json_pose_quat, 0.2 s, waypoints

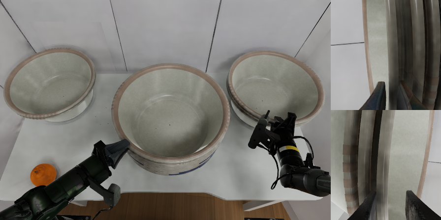R 336 -366 168, 89 -20 -40, 39 -9 91, 22. L 200 118 269, 72 -65 -24, -18 16 -97, 10. Camera -5 -2 804, 51 2 -86, 2 -100 -1
{"right": {"position": [0.336, -0.366, 0.168], "rotation": [0.425, 0.654, 0.524, 0.342], "gripper": 0.022}, "left": {"position": [0.200, 0.118, 0.269], "rotation": [0.251, -0.320, 0.719, -0.563], "gripper": 0.010}}

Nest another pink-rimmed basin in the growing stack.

{"right": {"rotation": [0.426, 0.653, 0.523, 0.344], "gripper": 0.021}, "left": {"position": [0.195, 0.129, 0.266], "rotation": [0.249, -0.325, 0.724, -0.555], "gripper": 0.030}}
